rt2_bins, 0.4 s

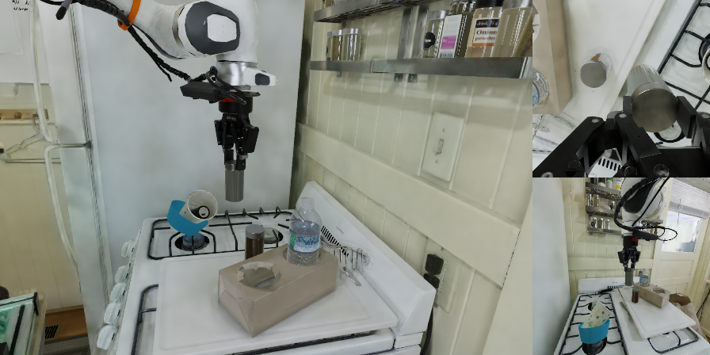R 523 130 293, -1 -4 -100, -21 98 -4, 43. Camera 253 -545 510, 44 84 -32, 89 -45 5

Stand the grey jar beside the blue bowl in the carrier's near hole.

0 122 89 127 127 129 122 244
